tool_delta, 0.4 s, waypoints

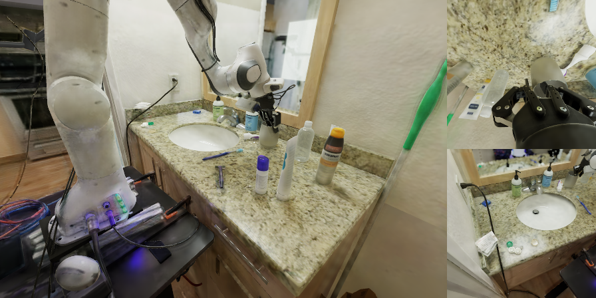R 220 285 770, 40 91 8, -36 8 93, 36. Camera 383, 1 45 89, 100 -1 0

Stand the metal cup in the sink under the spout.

R493499502500500500464
